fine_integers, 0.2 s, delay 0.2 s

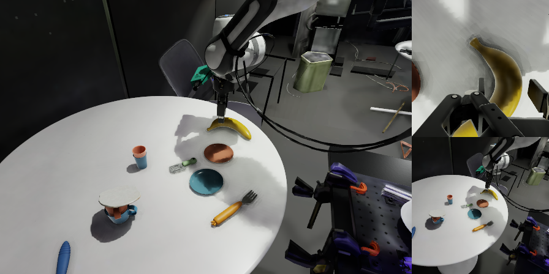R 589 -289 47, 1 0 -100, 17 -99 0, 57. Camera 390 455 533, 27 -75 -60, -94 -33 0
58929,-28940,4678,-31267,-2632,-214,5694

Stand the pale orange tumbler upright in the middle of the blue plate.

63545,-20835,7975,-30759,-6474,68,6625
